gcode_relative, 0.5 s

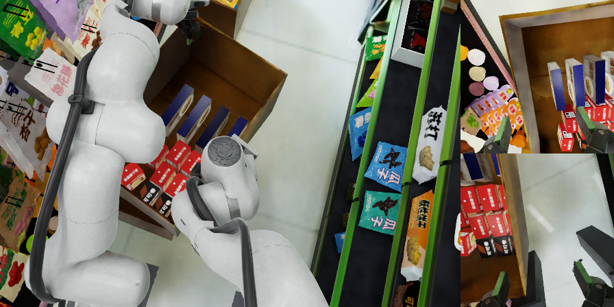R 301 21 619, 0 0 -100, -31 -95 0, 88. L 732 271 616, 0 0 -100, -32 -95 0, 87. Camera 11 -3 1818, 32 1 -95, 28 -96 8

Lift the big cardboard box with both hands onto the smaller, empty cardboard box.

T1 G91 G1 X-0.3 Y-0.3 Z0.3
T2 G91 G1 X-0.6 Y-0.7 Z-0.2 A0.0 B0.0 C0.0 S87.6
